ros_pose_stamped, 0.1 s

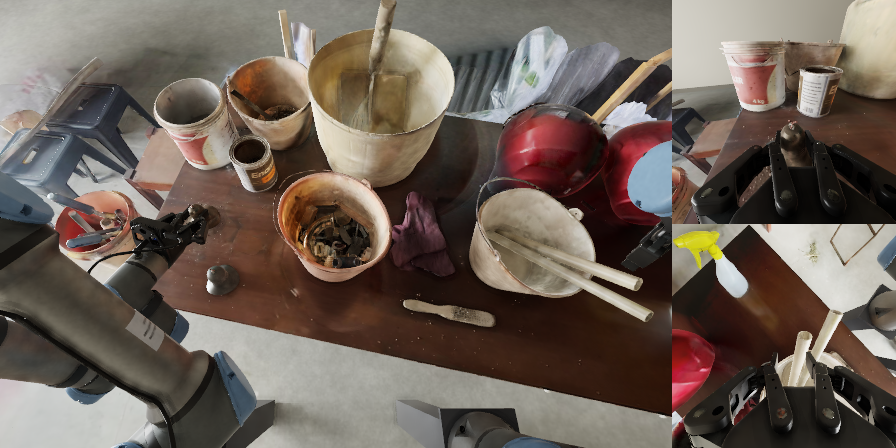R 340 -551 258, -20 -15 -97, -58 81 0, 45. L 531 360 66, 89 -24 -39, -26 -97 1, 38. Camera 151 1 790, 43 -1 -90, 0 -100 0
right_pose: {position: {x: 0.3397, y: -0.5509, z: 0.2580}, orientation: {x: 0.303, y: -0.945, z: 0.040, w: 0.117}}
right_gripper: {position: 0.0455}
left_pose: {position: {x: 0.5313, y: 0.3596, z: 0.0658}, orientation: {x: 0.826, y: -0.108, z: 0.549, w: 0.075}}
left_gripper: {position: 0.0379}

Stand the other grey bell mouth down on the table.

right_pose: {position: {x: 0.3396, y: -0.5510, z: 0.2579}, orientation: {x: 0.303, y: -0.945, z: 0.040, w: 0.118}}
right_gripper: {position: 0.0459}
left_pose: {position: {x: 0.5313, y: 0.3589, z: 0.0563}, orientation: {x: 0.825, y: -0.108, z: 0.549, w: 0.076}}
left_gripper: {position: 0.0002}
